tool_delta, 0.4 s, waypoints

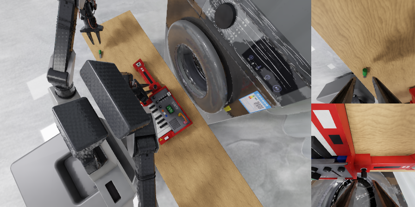R -30 735 259, 63 64 43, -56 -1 83, 24. L -342 769 546, 5 88 -48, 100 0 9, 27. Camera 1167, 0 97 23, 100 0 0

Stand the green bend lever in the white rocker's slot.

R500500500500500500499 L493504527499499497502
